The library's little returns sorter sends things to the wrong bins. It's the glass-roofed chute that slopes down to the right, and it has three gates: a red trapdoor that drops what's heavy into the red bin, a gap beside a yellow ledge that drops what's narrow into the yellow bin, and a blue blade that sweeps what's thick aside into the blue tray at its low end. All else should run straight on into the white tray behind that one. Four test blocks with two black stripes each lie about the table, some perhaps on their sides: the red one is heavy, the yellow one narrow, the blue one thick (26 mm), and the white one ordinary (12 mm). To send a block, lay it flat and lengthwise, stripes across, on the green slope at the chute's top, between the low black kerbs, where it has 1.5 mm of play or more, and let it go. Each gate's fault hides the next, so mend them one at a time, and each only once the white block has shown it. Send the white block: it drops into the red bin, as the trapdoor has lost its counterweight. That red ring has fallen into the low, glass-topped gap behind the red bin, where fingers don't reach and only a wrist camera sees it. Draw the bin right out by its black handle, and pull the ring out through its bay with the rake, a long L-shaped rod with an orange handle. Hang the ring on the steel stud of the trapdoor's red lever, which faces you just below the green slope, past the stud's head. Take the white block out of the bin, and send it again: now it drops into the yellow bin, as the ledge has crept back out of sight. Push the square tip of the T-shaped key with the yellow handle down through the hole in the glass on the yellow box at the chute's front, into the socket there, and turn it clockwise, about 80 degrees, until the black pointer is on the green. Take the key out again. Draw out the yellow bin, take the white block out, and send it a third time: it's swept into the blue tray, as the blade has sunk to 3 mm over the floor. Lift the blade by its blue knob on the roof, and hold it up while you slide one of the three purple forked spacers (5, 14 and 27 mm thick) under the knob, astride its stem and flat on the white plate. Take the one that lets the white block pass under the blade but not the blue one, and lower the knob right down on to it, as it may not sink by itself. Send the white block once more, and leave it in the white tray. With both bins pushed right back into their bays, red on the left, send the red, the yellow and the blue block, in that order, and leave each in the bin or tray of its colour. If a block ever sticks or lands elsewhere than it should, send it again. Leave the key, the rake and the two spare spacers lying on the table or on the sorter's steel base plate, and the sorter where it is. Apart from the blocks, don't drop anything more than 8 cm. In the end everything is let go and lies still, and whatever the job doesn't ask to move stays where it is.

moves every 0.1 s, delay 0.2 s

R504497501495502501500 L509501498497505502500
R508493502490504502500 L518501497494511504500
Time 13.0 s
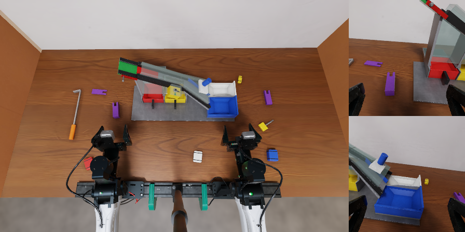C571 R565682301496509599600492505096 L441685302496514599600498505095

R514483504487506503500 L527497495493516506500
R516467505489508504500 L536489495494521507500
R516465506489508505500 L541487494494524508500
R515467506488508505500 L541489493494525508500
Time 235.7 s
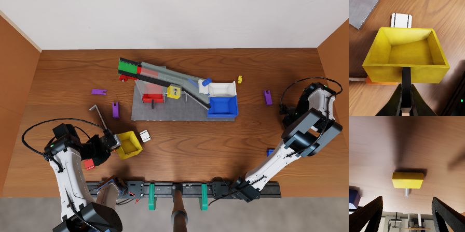C571 R643719300512587452597499524058 L440696281541588522550499413010

L512492510508500489491
L512493509507500489491
L511493509506499490491
L510493508506499491491
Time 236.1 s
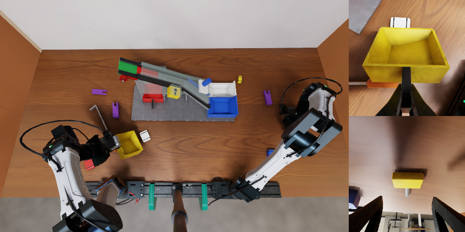C571 R643719300512587452597499524058 L441696281544587524547501412010

L509493508505499492491
L507494506504499493491
L506495505503499495491
L504497503502499497491
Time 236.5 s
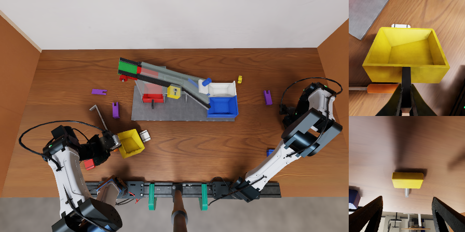C571 R643719300512587452597499524058 L442695282548584526547501412010

L502498502
hold
hold
hold
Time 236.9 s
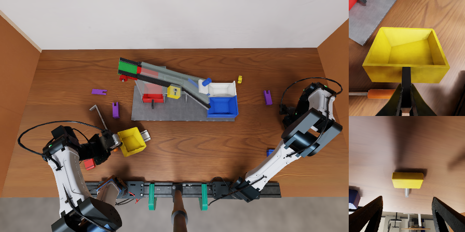C571 R643719300512587452597499524058 L443694283551581528548501412010

hold
L510501503503495499491
L521501507505490497491
L533497509507484495491
L539492509507479491491
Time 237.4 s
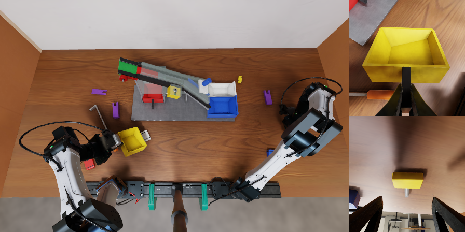C571 R643719300512587452597499524058 L445695284550581531549503413010

L541488507506476488491
L540486505504473485491
L537486504501471484491
L531487505500467486491
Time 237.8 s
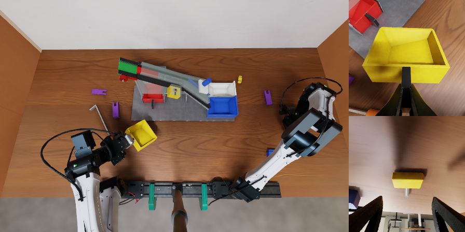C571 R643719300512587452597499524058 L456693287547574548558515420010

L524489510500463488491
L516490516502458490491
L509492526506453491491
L506492534511451492491
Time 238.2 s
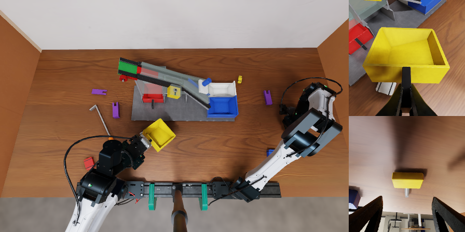C571 R643719300512587452597499524058 L477688283553563557567510427010

L504498539513452493491
L503501541516455493491
L496498535516462494491
L495502532516467496491
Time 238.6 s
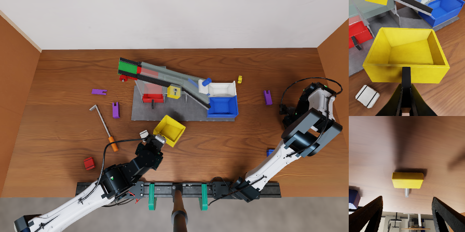C571 R643719300512587452597499524058 L490691287540559570585504447010

L499504532517471495491
L504507531516474496491
L501513528514476499491
L501514528514476499491
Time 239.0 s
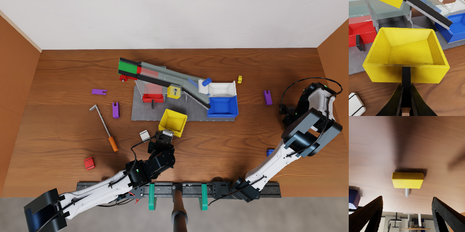C571 R643719300512587452597499524058 L497698295527552581595501468010

L503511527515478498491
L499498522514481498491
L501491522515483497491
L503487523516484496491
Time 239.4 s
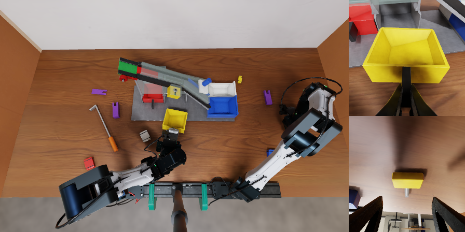C571 R643719300512587452597499524058 L500711301516551585598503480010

L503491522515485498491
L499492519513486499491
L496491517512487500491
L495493514510488500491
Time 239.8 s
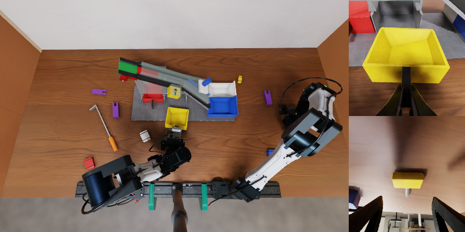C571 R643719300512587452597499524058 L504715305512546588599500486010

L494494513509490500491
L493496511508491500491
L493498510507492501491
L493500510506492501491
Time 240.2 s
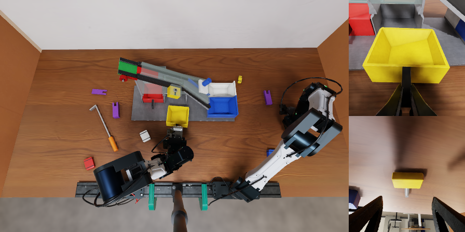C571 R643719300512587452597499524058 L505716307509542590599499490010

L492502510505492502491
L492501508505493502491
L491499507504493502491
L490499506503493502491
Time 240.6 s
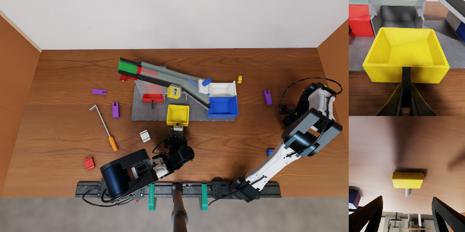C571 R643719300512587452597499524058 L506717308508539592600499492010

L491499506503494502491
L491499506503494501491
L491499506503494502491
L491499505503494502491
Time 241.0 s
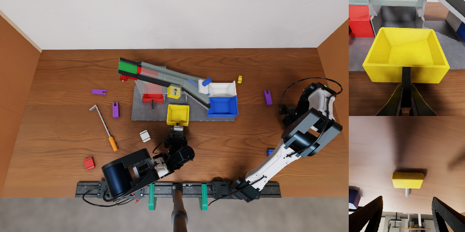C571 R643719300512587452597499524058 L506717308508539592600499492010

L492498504503495501491
L492498502502496501491
L494497501502497501491
L496497500
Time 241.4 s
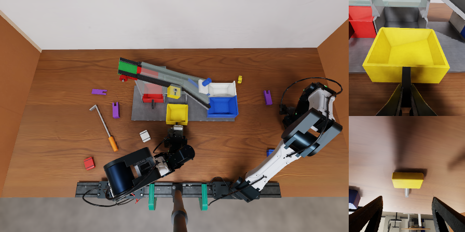C571 R643719300512587452597499524058 L505717309505538592600500494010

L497497500
L498497500
L498497500
L499497500
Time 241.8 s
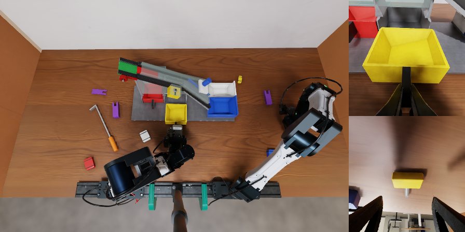C571 R643719300512587452597499524058 L504717310504538593600500496010

L499497500
L500497500
L500498500
L501498500
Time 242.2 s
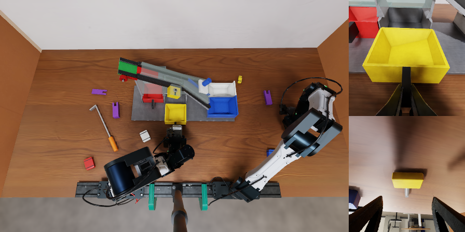C571 R643719300512587452597499524058 L504717310503537593600501497010

L501498500
L501498500
L501498500
L501499500
L501499500
L501499504
L501499506
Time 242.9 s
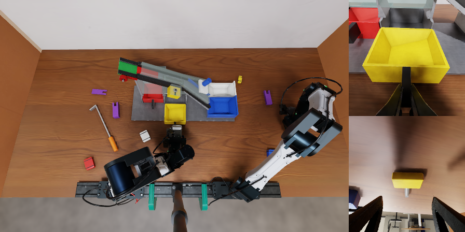C571 R643719300512587452597499524058 L503717310502537593600501497010

L500501508
L500502509500499500491
L501504510
L502504511
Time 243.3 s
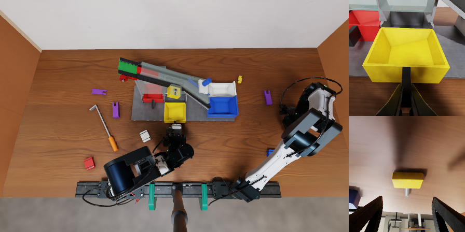C571 R643719300512587452597499524058 L503716311502536593600501498010

L504502509
L507501506
L509501504499502498491
L509501504499502498491
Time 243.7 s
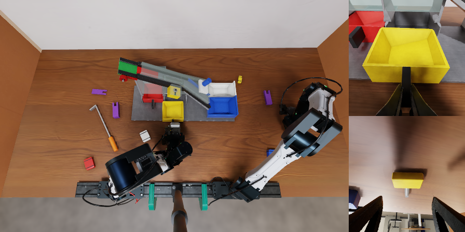C571 R643719300512587452597499524058 L501717313499535594600503500010

L509501504499502498491
L509501504499502498491
L508500504499502498491
L505500503
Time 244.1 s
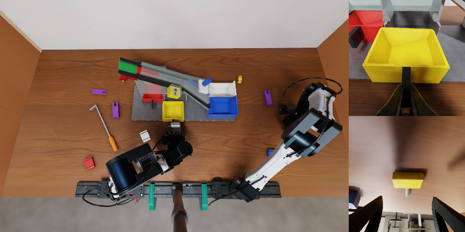C571 R643719300512587452597499524058 L502717313500536593600503499010

L503500502
hold
hold
hold
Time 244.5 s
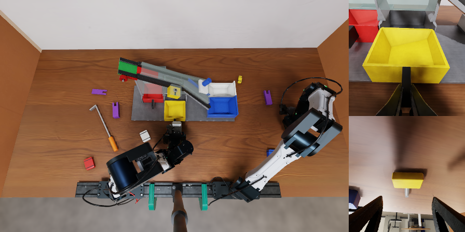C571 R643719300512587452597499524058 L503717314501537593600501498010

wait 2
L500499501
L500499503
L501499504499500500491
L501499505
L501500507498500500491
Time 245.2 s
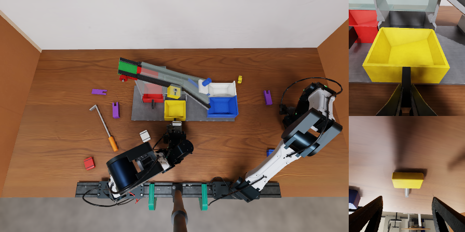C571 R643719300512587452597499524058 L503717315501537593600501498010

L501501508
L501501512
L501502515
L500502522
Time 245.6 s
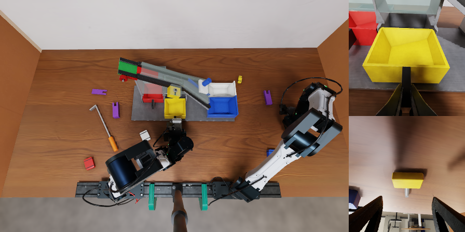C571 R643719300512587452597499524058 L503717318501537593600500499010

L499501527
L500501530
L499501528
L499501522
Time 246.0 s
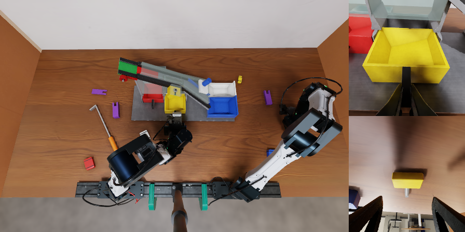C571 R643719300512587452597499524058 L504717326501538593600500499010

L499501518501501501491
L500501515
L500501513
L500501511
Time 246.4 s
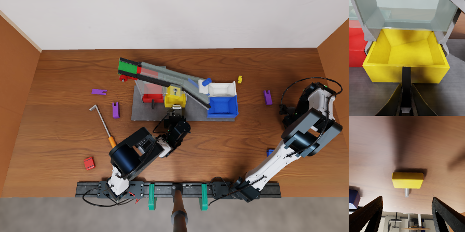C571 R643719300512587452597499524058 L504717333501538593600500499010

L500501509
L500501509
L500501509501501500491
L500501509
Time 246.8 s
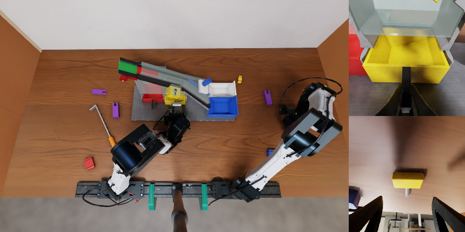C571 R643719300512587452597499524058 L504717337501537593600500499010

L500501506
L500500504
hold
hold
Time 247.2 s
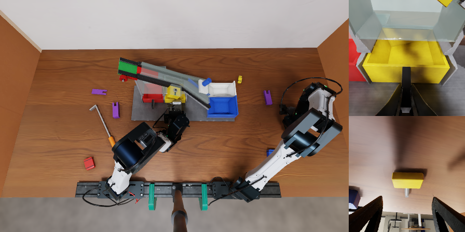C571 R643719300512587452597499524058 L504718339501536593600500498010

hold
L500500501500500500522
L500500501500500500522
L500501500500500500515
L499506496
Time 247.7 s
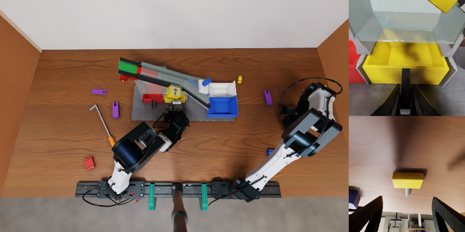C571 R643719300512587452597499524058 L504717340501535594600500499023

L499506496
L499506496
L499506496
L499506496
L499506496
L498505496
L498504497
L499502498
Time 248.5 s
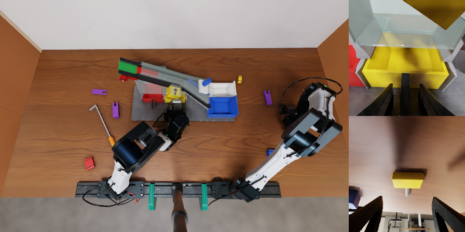C571 R643719300512587452597499524058 L504717341501535594600499499030

L500501499
hold
L499494489499501501500
L498487479
L495480472498506501509
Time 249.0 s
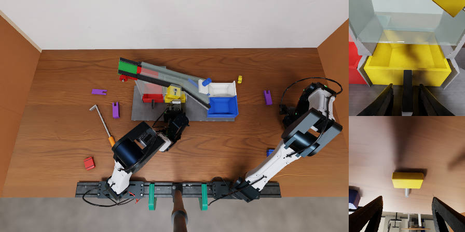C571 R643719300512587452597499524058 L503718340501536593600501499030

L495469473500510498509
L489475476497516499516
L486485478494521501512
L485492479492525503517
